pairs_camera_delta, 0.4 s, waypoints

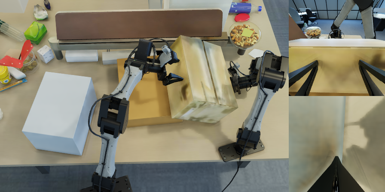R 368 -41 1464, -92 20 34, 39 44 81, 0. L 145 -115 1300, 94 10 33, 10 84 -54, 98. Camera 1276, 0 -52 -85

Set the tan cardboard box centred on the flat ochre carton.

R: position x=+1 y=-3 z=-2 rotation rx=+0.5 ry=+0.9 rz=-0.5 | L: position x=-4 y=-1 z=-7 rotation rx=+0.4 ry=-0.7 rz=-0.7
